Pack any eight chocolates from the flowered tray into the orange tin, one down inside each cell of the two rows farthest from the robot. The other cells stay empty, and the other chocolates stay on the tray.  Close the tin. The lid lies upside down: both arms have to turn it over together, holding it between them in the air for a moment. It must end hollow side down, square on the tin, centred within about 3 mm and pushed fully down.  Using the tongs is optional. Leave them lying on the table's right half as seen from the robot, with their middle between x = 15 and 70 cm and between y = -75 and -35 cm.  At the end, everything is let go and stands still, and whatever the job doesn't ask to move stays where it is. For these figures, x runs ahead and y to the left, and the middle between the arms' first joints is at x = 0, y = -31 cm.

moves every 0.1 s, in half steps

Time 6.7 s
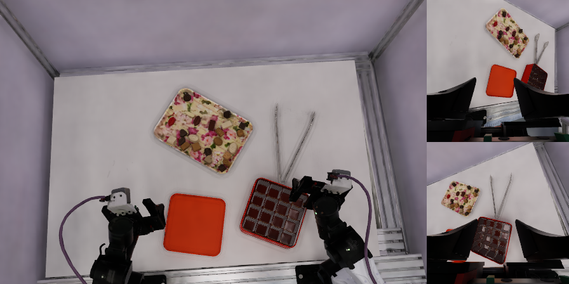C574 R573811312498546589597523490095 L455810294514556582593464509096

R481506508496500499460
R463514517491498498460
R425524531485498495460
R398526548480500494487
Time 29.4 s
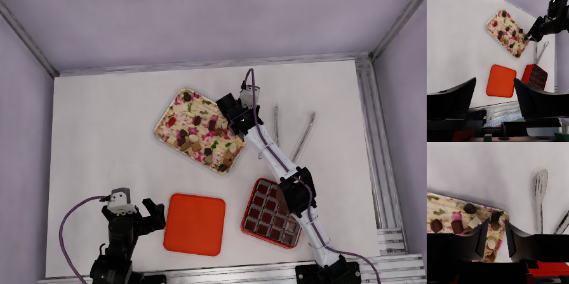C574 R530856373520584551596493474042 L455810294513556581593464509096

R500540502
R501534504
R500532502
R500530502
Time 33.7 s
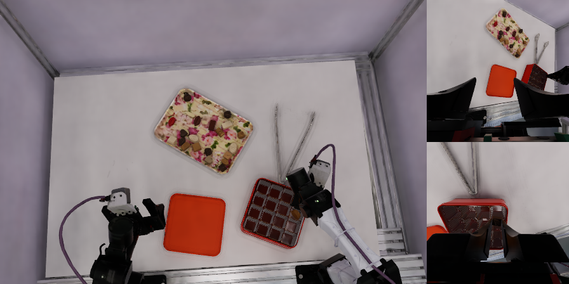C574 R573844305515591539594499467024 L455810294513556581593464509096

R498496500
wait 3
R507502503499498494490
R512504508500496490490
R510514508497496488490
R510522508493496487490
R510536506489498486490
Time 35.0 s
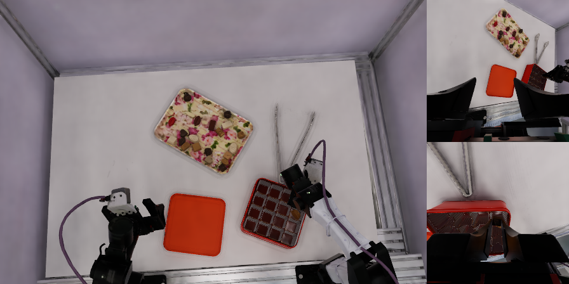C574 R573852305519594530594491467024 L455810294513556581593464509096

R512516508498498490490
R510506506500498492514
R509504504500498492505
R509504504500498492500
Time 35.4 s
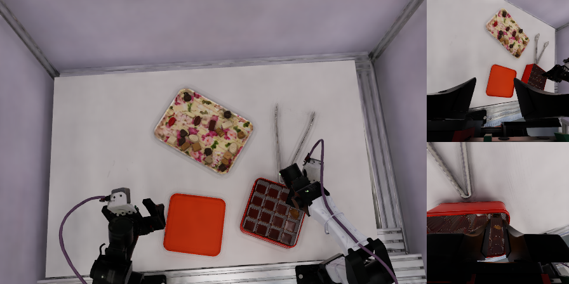C574 R573853305520593530594490467030 L455810294513556581593464509096

R509504504498498492500
R511504502498498492500
R508504500499498494500
R504500501
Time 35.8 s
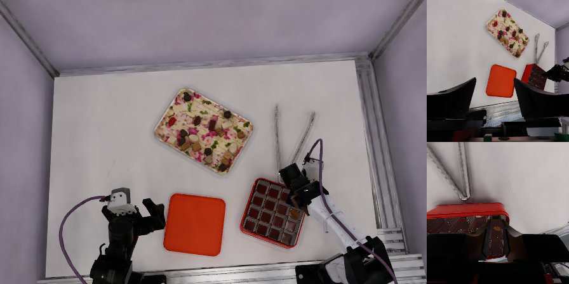C574 R574854306522593530594488467028 L455810294513556581593464509096

R504480501
R504460499
R500422500
R494390501500498500500
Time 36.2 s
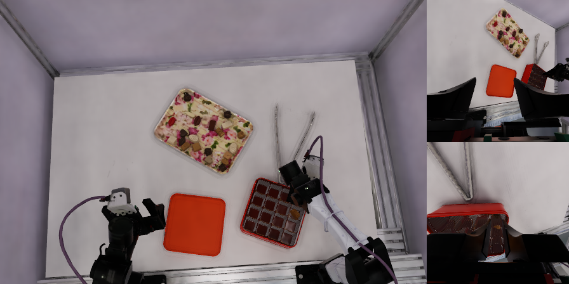C574 R573848308522593530594488468028 L455810294513556581593464509096

R460396532503480503500
R428418555503464505500
R398456576501448506505
R380488587499440504505
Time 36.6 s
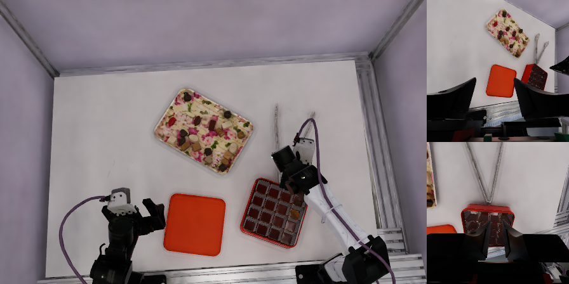C574 R564835319516591538598490482031 L455810294513556581593464509096

R371508593500436508500
R363508603505434513500
R355506611508432519500
R351506614509432521500
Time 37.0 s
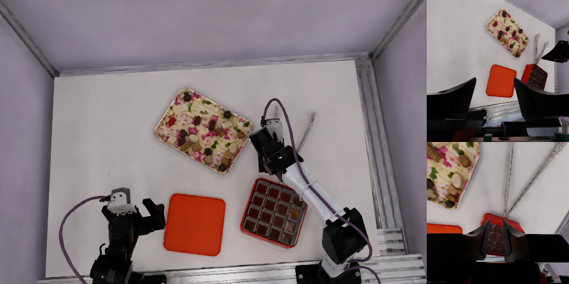C574 R546838336504591541599491511033 L455810294513556581593464509096

R347506613509430521500
R347506611509430521500
R346506607509428521500
R347506602509428521500
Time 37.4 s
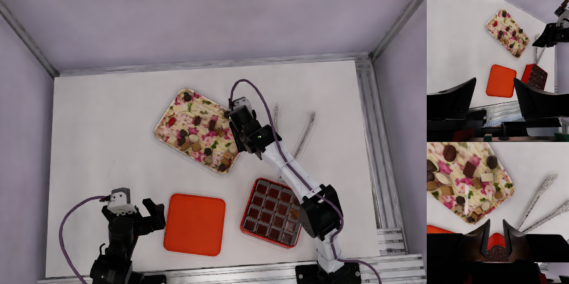C574 R526841355485589544592496539033 L455810294513556581593464509096

R365518584508436517500
R387532561503442514500
R425544521498456509500
R449546499494468508500
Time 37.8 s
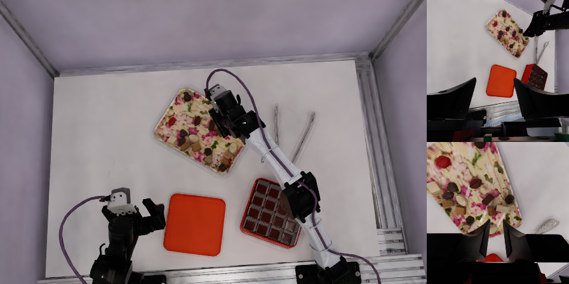C574 R513848368473586543581496558033 L455810294513556581593464509096

R468528485494480508500
R470508486496486511500
R473502488496490511500
R473500488496490511500
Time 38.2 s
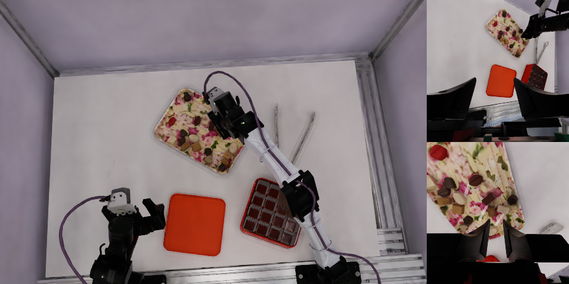C574 R512850368472587541579496562033 L455810294513556581593464509096

R473496490498492511500
R473496490498492511500
R475496491498494509500
R482494492499494506500
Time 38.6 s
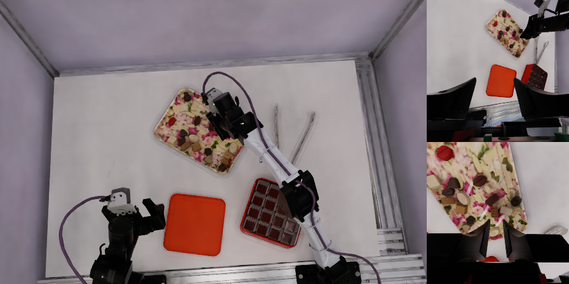C574 R510851366468586539577499564033 L455810294513556581593464509096

R487492497501496506500
R494492499
R502492502
R505488503
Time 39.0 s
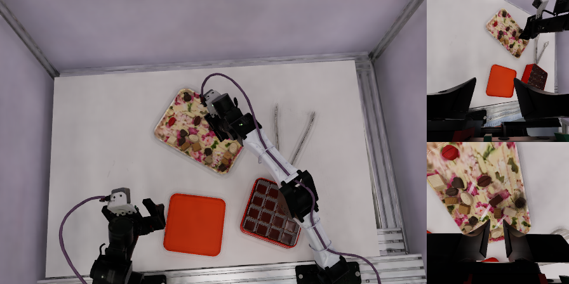C574 R509852366466586538576501565033 L455810294513556581593464509096

R503484503
R503484503
R505486503
R505486503
R503486503
